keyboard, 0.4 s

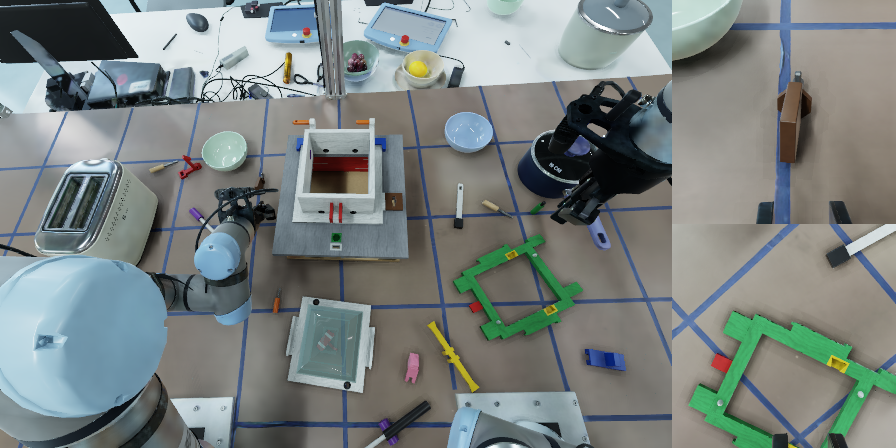R 335 462 223, 0 100 0, 64 0 77, 21. L -261 744 397, -5 70 72, 100 0 6, 28. Camera 795, -5 91 41, 100 6 0

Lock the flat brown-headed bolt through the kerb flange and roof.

R> x1 L> a9 f9 w42 e6 x1
